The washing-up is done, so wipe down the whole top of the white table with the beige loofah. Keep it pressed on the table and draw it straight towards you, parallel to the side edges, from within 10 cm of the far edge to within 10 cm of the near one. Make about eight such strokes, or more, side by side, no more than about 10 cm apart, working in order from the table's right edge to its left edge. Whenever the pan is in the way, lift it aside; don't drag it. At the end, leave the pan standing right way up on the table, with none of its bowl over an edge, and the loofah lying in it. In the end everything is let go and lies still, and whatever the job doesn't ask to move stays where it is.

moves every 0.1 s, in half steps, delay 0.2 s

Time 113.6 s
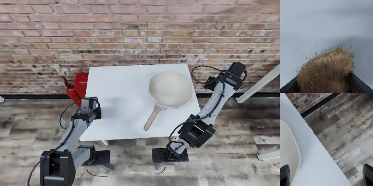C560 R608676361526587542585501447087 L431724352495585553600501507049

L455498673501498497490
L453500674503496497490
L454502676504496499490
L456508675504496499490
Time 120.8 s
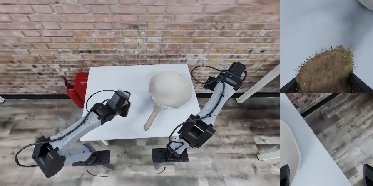C560 R608676361526587542585501447087 L485699348526580554591498459049

L675468570512534498490
L658480580510534499490
L641488586508532499490
L626496593506532500490
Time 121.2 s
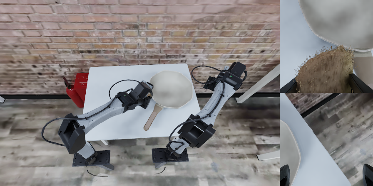C560 R608676361526587542585501447087 L515695360536577553584498445049

L619502597506530500490
L609526592503530501490
L595550593501526504490
L563590567496520508490
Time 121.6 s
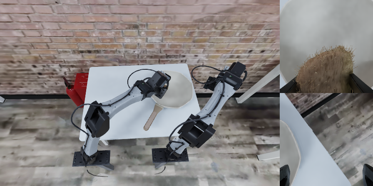C560 R608676361526587542585501447087 L538694375545574550575500433049

L536618543491514510490
L514626523489510512490
L509618520492506507490
L504594518495504504490
